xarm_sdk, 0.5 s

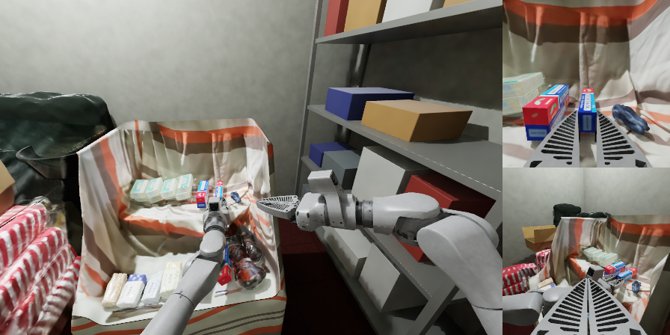R 493 2 218, 46 85 -26, 88 -48 0, 0. L 777 177 26, 99 11 -13, 11 -99 0, 28. Base. Camera 38 27 566, 89 0 -46, 1 -100 0
right.set_servo_cartesian([493.0, 1.9, 218.4, 179.4, -74.9, 62.2])
right.set_gripper_position(0)
left.set_servo_cartesian([777.3, 176.5, 26.5, 178.0, -82.4, 8.1])
left.set_gripper_position(202)
base.move(0.0, 0.0, 0.0)

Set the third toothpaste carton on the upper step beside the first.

right.set_servo_cartesian([493.0, 1.9, 218.3, 179.5, -74.9, 62.1])
left.set_servo_cartesian([777.7, 178.3, 20.9, 175.7, -82.8, 10.6])
left.set_gripper_position(168)
